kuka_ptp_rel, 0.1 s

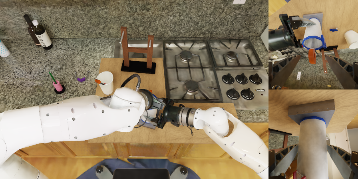R joints 118 16 -126 -123 -117 -23 -27, 414 -36 114, 39 82 -43, -90 43 0, 75. L joints -67 -62 32 -123 1 -17 -45, 408 -31 232, 62 -24 -75, 36 93 0, 71. Camera -3 -2 877, 57 4 -82, 3 -100 -3

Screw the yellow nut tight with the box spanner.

R: GRIP(33.9)
L: PTP_REL {A1 -0.44, A2 -2.51, A3 -0.66, A4 1.20, A5 -3.52, A6 2.24, A7 -2.48}
L: GRIP(72.8)
